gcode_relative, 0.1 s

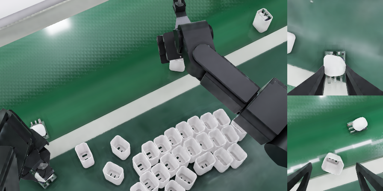R 570 -134 73, 39 -13 -91, -30 -95 1, 79. L 465 305 26, -35 -11 -93, -34 94 2, 33. Camera 121 226 915, 40 -23 -89, -49 -87 0

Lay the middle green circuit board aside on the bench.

T1 G91 G1 X0.0 Y0.0 Z0.0 A0.0 B0.0 C0.0 S78.6
T2 G91 G1 X-0.3 Y-0.3 Z0.0 A0.0 B0.0 C0.0 S21.8
